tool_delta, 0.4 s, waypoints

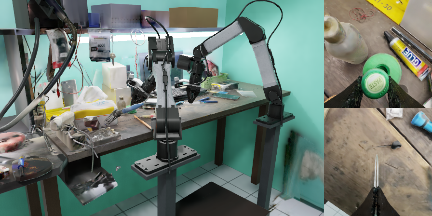R 145 366 1285, -17 99 0, 17 3 99, 3. L -131 365 1248, -63 77 10, 20 4 98, 31. Camera 416, 0 30 95, 100 -1 0

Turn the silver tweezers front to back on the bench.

R493520479489511544497 L503508508497501498489
